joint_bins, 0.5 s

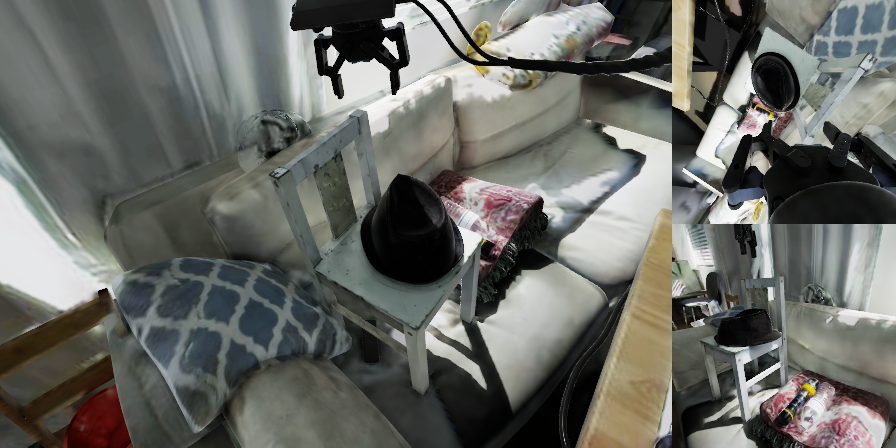R joints 4 25 10 -91 -11 109 80, 636 105 579, -10 -11 -99, 89 43 -14, 88. Camera 272 573 842, 51 -51 -69, -75 -66 -6

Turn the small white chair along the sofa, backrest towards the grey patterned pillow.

139 161 121 179 132 114 171 255
